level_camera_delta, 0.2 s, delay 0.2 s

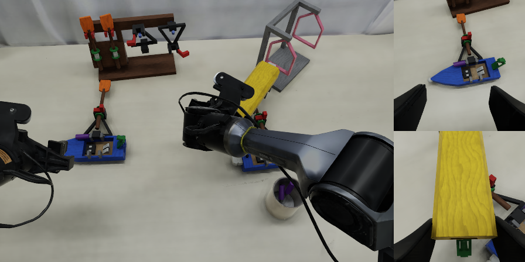R 92 603 402, 36 74 57, 84 1 -54, 58. L -271 509 280, 3 74 67, 99 9 -14, 69. Camera 713, 1 85 52, 100 -2 0

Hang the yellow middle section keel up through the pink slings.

R508495509502503497488 L486509497489490494501
